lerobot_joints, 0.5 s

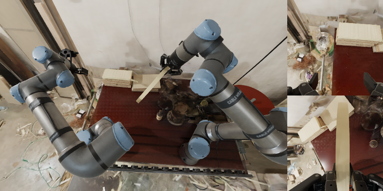R joints -33 -65 -89 -90 90 88, 320 -115 529, 23 37 -90, -47 -77 -44, 24. L joints -44 -54 -111 -86 70 41, 376 428 409, 46 -2 -89, 2 -100 3, 88. Camera -189 -34 1031, 56 4 -83, 7 -100 0
{"right_j1.pos": -32.9, "right_j2.pos": -65.4, "right_j3.pos": -88.8, "right_j4.pos": -89.8, "right_j5.pos": 90.4, "right_j6.pos": 88.4, "right_grip.pos": 28, "left_j1.pos": -43.9, "left_j2.pos": -54.2, "left_j3.pos": -111.1, "left_j4.pos": -85.9, "left_j5.pos": 69.7, "left_j6.pos": 40.7, "left_grip.pos": 100}

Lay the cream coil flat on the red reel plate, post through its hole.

{"right_j1.pos": -54.9, "right_j2.pos": -79.1, "right_j3.pos": -80.1, "right_j4.pos": -86.3, "right_j5.pos": 96.3, "right_j6.pos": 77.1, "right_grip.pos": 0, "left_j1.pos": -43.9, "left_j2.pos": -54.2, "left_j3.pos": -111.1, "left_j4.pos": -85.9, "left_j5.pos": 69.7, "left_j6.pos": 40.7, "left_grip.pos": 100}
